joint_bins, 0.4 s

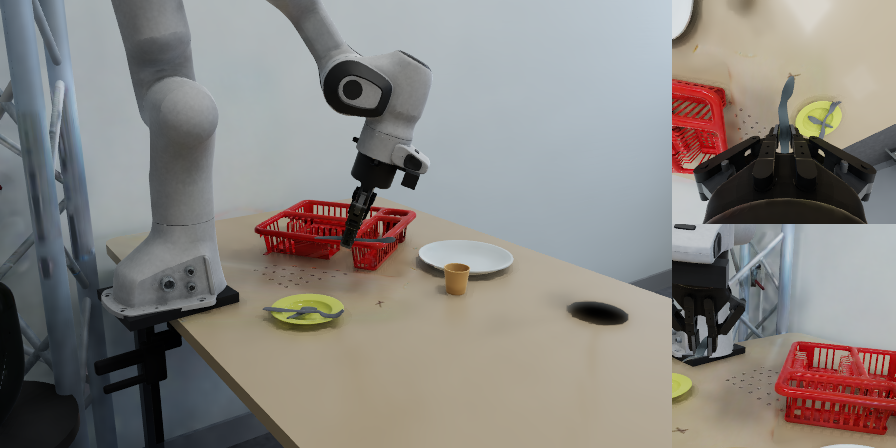R joints -12 -11 -26 -158 -5 129 -32, 240 -180 120, -25 21 -95, -72 -69 3, 16. Camera -446 -1062 480, 57 77 -29, 80 -60 0

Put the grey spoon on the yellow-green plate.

106 114 118 110 107 132 125 0
